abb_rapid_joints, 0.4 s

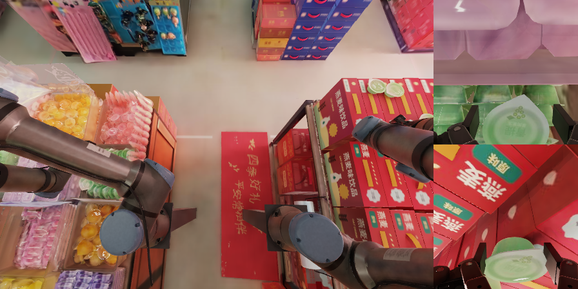R joints -125 -103 -131 -7 82 192, 356 -709 346, 32 -38 -87, 76 65 0, 61. L joints -21 -138 -121 -11 90 -23, 304 669 65, 0 0 -100, 100 1 0, 77. Camera 74 -6 1017, 32 2 -95, 2 -100 -2
T_ROB_R: MoveAbsJ [-124.6,-103.4,-130.5,-7.1,82.2,192.3], vmax, fine, tool0;
T_ROB_R: g_MoveTo 60.6;
T_ROB_L: MoveAbsJ [-21.4,-138.1,-120.8,-10.9,90.4,-22.7], vmax, fine, tool0;
T_ROB_L: g_MoveTo 76.9;

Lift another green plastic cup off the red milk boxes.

T_ROB_R: MoveAbsJ [-124.5,-100.9,-129.7,-10.4,82.2,192.3], vmax, fine, tool0;
T_ROB_R: g_MoveTo 45.6;
T_ROB_L: MoveAbsJ [-21.4,-135.3,-121.5,-13.1,90.4,-22.7], vmax, fine, tool0;
T_ROB_L: g_MoveTo 76.6;
